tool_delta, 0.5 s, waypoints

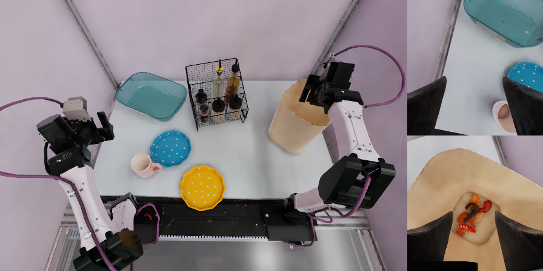R 418 603 529, 25 61 75, 95 1 -32, 64. L -396 576 383, -13 43 89, 99 0 14, 85. Camera 849, -2 86 51, 100 3 0

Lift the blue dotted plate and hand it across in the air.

R508451410496492497499 L500500500500500500501
